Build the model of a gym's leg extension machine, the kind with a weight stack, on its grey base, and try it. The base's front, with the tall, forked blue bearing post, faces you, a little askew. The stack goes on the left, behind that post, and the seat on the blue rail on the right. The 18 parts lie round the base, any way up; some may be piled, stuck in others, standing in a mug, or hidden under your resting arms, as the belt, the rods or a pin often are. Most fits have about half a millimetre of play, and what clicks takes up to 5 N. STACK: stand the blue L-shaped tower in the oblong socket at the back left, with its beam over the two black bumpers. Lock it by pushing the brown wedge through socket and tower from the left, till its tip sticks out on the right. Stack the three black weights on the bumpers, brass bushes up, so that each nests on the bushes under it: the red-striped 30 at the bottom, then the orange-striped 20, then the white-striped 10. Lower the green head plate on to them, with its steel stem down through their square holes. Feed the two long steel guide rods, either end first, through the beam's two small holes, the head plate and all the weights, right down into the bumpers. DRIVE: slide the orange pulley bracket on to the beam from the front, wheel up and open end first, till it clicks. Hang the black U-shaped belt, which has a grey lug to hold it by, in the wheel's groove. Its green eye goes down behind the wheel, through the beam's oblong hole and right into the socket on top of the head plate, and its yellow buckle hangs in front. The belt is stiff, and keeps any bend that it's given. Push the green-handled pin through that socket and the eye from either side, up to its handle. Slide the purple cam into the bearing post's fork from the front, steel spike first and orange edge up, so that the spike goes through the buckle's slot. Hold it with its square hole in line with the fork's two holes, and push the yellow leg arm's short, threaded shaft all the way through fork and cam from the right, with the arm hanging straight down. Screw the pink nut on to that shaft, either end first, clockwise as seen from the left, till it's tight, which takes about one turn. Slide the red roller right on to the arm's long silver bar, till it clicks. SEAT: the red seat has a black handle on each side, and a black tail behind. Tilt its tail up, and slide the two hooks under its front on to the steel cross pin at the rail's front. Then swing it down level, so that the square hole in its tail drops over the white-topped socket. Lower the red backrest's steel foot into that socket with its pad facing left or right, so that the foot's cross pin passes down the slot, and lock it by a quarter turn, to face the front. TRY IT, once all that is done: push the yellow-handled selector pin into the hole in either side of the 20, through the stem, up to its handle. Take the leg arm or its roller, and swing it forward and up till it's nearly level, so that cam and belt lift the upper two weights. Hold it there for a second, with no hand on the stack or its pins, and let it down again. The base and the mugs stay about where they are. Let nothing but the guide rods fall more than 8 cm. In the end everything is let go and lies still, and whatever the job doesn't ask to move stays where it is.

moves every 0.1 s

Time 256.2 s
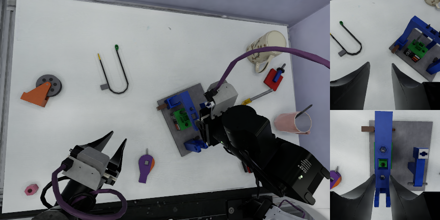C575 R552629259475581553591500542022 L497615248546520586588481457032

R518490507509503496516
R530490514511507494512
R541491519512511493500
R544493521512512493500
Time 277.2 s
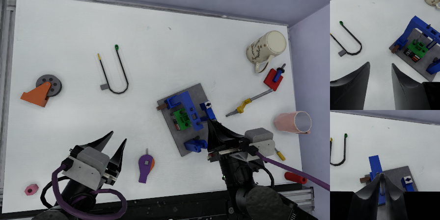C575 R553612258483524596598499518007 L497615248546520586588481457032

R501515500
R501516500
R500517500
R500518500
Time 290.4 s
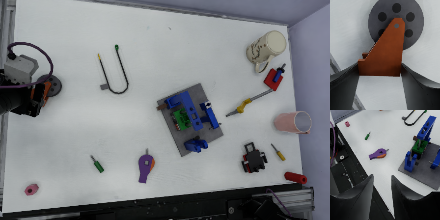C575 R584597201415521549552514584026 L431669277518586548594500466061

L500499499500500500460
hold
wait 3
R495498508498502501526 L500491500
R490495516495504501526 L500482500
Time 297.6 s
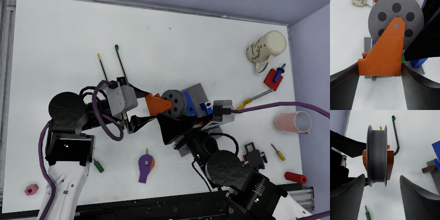C575 R526621263460539583583554514052 L519624268596504529529483406061

R495496519505502501500 L499502501
R495493517505501502500
R495494514504501502500 L500500498
R496493513504500502500
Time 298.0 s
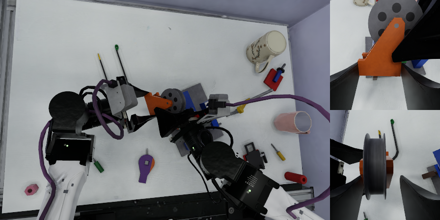C575 R525623266462538584583554514052 L519625268596504529529483406061

R496492512504500502500
R496492512504500502500
R495492512504500501500
R495492510503499501500
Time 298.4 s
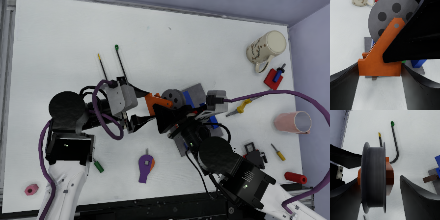C575 R524623269462538584583554514052 L519625268596504528528483406061

R497492508503499501500
R499492506503500501500
R499492505503500501500
R499492504503500501500
R499492504503500501500
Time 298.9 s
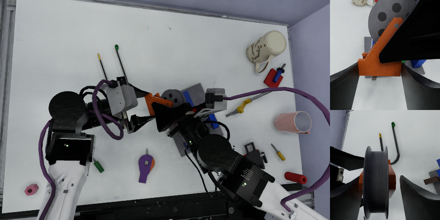C575 R524623269461537584583554514052 L519625268596504528528483406061

R499493504503500501500
R500494503
R500496502
R500498501
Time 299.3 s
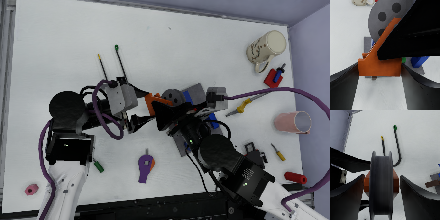C575 R523621270461535585583554516052 L519625268596504528528482406061

hold
hold
hold
hold
R501501500500500500460
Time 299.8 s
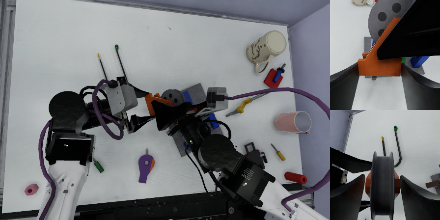C575 R523621270461535585582554516046 L519625268596504528528482406061

R501501500500500500460
R501501500500500500460
R500500500500500500465
R500500500500500500465
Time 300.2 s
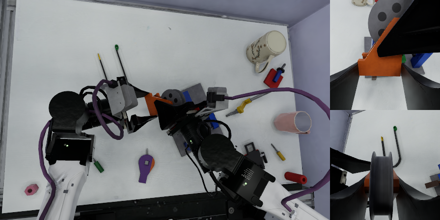C575 R523621270461535585583554516035 L519625268596504528529482406061

R500500500500500500465
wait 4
L500500500500500500514
L499500500500500500513
L499500500500500500512
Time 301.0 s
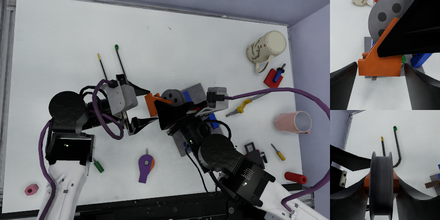C575 R523621270461535585583554516035 L519624268596504528529482406072

hold
L493500498
L486500497
L480500495
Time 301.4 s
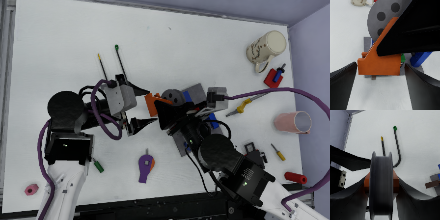C575 R523621270461535585583554516035 L518624268596504528528482406073

L477500495
L480499493
L485499491
L490498491
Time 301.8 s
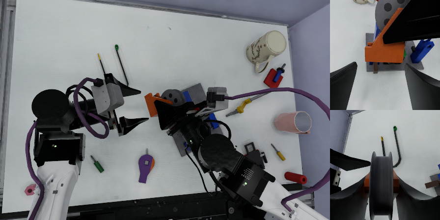C575 R523621270461535585583554516035 L513625268596504528528481406073

L490498491
L489499492
L487499492
L487499492
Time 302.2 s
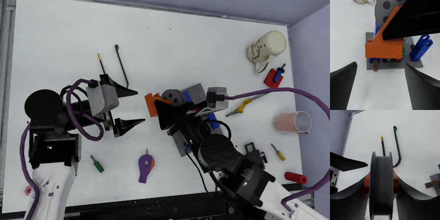C575 R523621270461535585583554516035 L510624267596504528528481406073

L490499492
L493499492
L495500493
L496500494
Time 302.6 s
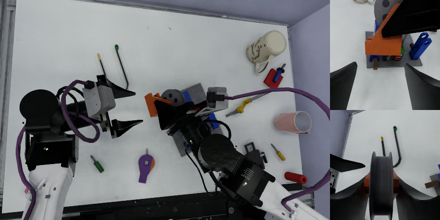C575 R523621270461535585583554516035 L509624266596504527528481406073

L496500495
L496500495
L496500495
L498502496
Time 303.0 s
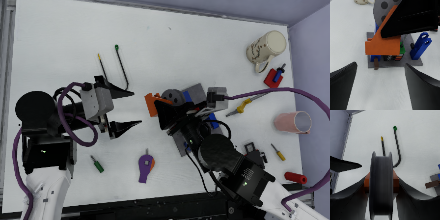C575 R523621270461535585583554516035 L508622266596503528528484405073

L500505496
L500506498
L500505499
hold
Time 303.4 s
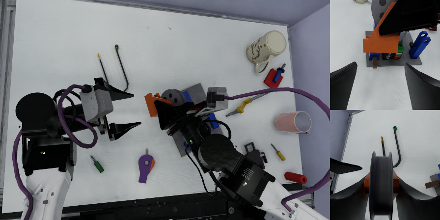C575 R523621270461535585583554516035 L508623265596504528528483406073

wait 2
L502497499499495501500
R500501500 L504492497498491502500
L504486494496484504500
L504480492496478506500
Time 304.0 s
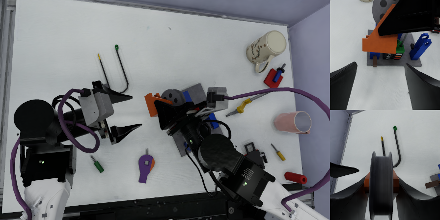C575 R523621270461535585583554516035 L508621263593506536536481409073

L501482491495475506500
L498489491494472506500
L491498492492470505500
L487502491491469504500
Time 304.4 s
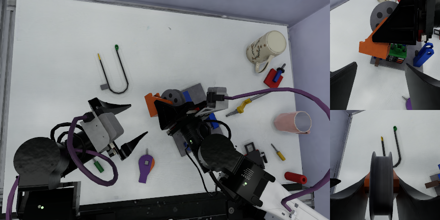C575 R523621270461535585583554516035 L508615257582511556557484420073

L482503489491469503500
L479502488492468502500
L475504488492469502500
L474505487493470501500
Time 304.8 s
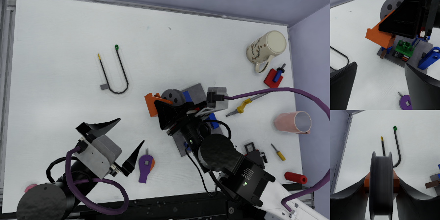C575 R523621270461535585583554516035 L503613251564516575577484438073

L475507491494474501500
L479509494494478500500
R502499490504498497490 L486508500495485499500
R504498479507496495490 L491506504496490499500
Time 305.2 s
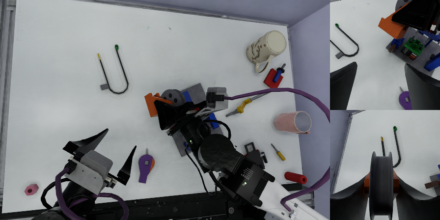C575 R523621270461535585583554516035 L498614247551519584586483452073

R510496466512495492490 L496503505498494499500
R515485456516495492490 L498500505499496499500
R514470460518495496490 L500498505
R518465465520497497490 L501497504
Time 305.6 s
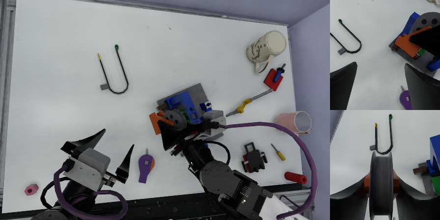C575 R528626258458532585587541528035 L497616247547522586588482456073

R523471469521499496490 L501497504
R526482469519500494490 L501496503
R529490468518500493490 L500495503
R532490471517502493490 L501494502
